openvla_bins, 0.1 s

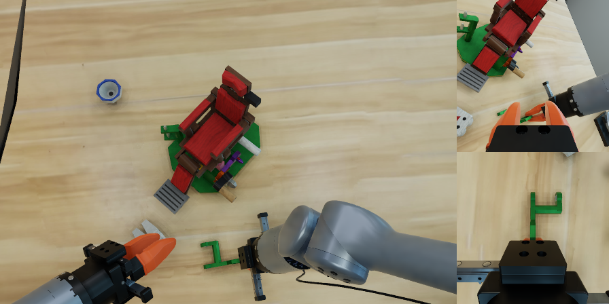R 30 190 710, -31 34 89, -16 -94 30, 7. L -91 121 544, 62 -34 70, 77 8 -64, 26. Camera 756, 0 -30 -95

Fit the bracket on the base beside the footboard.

128 126 123 128 128 128 0 128 128 128 128 128 128 71
